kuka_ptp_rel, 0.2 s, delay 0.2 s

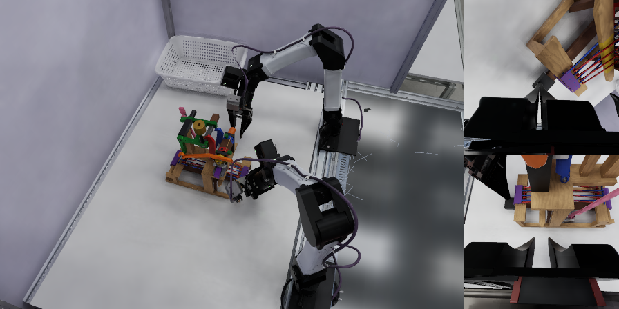R joints 10 101 67 -39 -58 -69, 330 -117 104, 2 87 -49, 100 -2 0, 25. L joints -55 92 53 -31 -20 -99, 221 36 46, 46 -7 -88, 65 -65 39, 0. Camera 126 621 1074, 16 -55 -82, -96 -28 -1

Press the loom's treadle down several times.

R: GRIP(24.3)
L: PTP_REL {A1 -0.29, A2 -0.69, A3 0.04, A4 0.05, A5 -0.44, A6 -0.12}
